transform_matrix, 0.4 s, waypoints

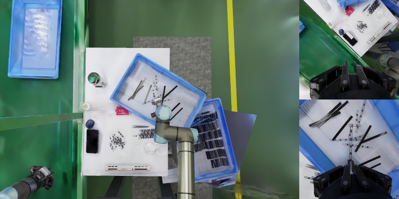R 673 -145 85, -1 0 -100, 33 -94 -1, 7. L 369 440 349, 0 1 -100, -72 -70 0, 23. Camera 707 -73 1323, 4 0 -100, 0 -100 0
right matrix: 0.943 0.333 -0.009 0.673 0.333 -0.943 0.003 -0.145 -0.007 -0.006 -1.000 0.085; gripper: 0.007
left matrix: 0.697 -0.717 -0.002 0.369 -0.717 -0.697 0.008 0.440 -0.007 -0.004 -1.000 0.349; gripper: 0.023

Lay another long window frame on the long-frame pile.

right matrix: 0.999 0.042 -0.010 0.639 0.042 -0.999 -0.001 -0.123 -0.010 0.001 -1.000 0.144; gripper: 0.006
